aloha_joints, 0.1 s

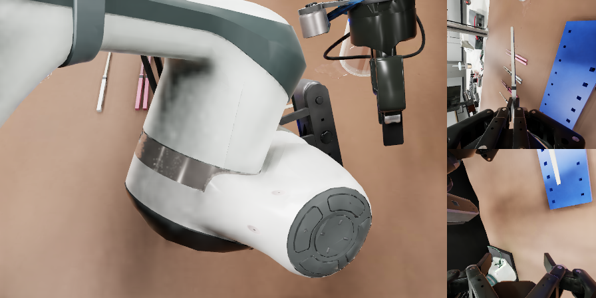R joints -2 37 48 -95 -5 85 -34, 339 -172 206, -65 -16 -74, 76 -18 -63, 88. L joints -89 24 21 -115 52 124 -37, 372 42 170, 70 28 -66, -60 -26 -75, 6. Camera 6 0 706, 52 6 -85, 5 -100 -5
[-1.553, 0.427, 0.372, -2.006, 0.906, 2.159, -0.645, 0.07, -0.040, 0.653, 0.844, -1.667, -0.080, 1.486, -0.596, 1.00]

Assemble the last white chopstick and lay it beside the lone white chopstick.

[-1.527, 0.392, 0.383, -2.051, 0.864, 2.179, -0.657, 0.00, -0.074, 0.600, 0.855, -1.733, -0.067, 1.542, -0.591, 1.00]
